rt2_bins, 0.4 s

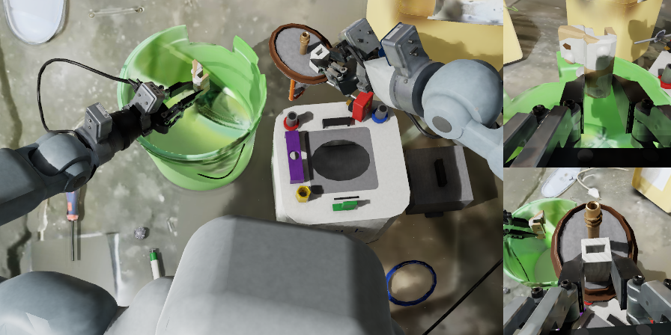R 504 -18 543, 46 60 -65, 79 -61 0, 22. L 500 203 363, 73 -61 -32, -64 -77 1, 23. Camera -5 9 1450, 32 5 -95, 16 -99 0

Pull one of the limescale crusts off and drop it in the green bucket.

0 128 128 128 128 128 128 255 128 128 128 129 129 127 103
